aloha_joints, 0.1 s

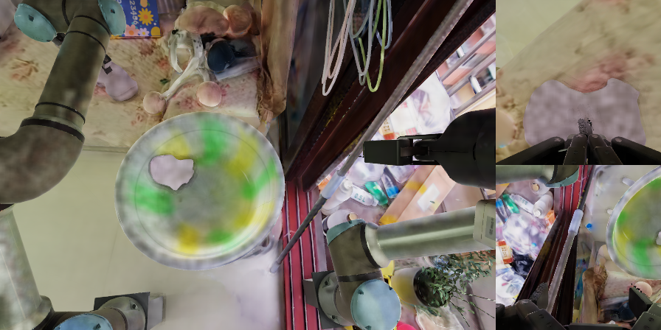R joints 2 -52 -78 -142 62 93, 257 -257 866, 46 -1 -89, 1 100 -1, 88. L joints 84 -43 41 -89 -91 42, 811 382 497, -1 0 -100, 74 68 -1, 0. Camera 117 -9 1174, 39 -9 -92, -10 -99 5
[1.461, -0.743, 0.723, -1.548, -1.583, 0.728, 0.00, 0.032, -0.900, -1.368, -2.484, 1.083, 1.629, 1.00]

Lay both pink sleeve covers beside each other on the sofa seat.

[1.461, -0.745, 0.720, -1.546, -1.583, 0.727, 0.00, 0.032, -0.900, -1.368, -2.484, 1.083, 1.629, 1.00]
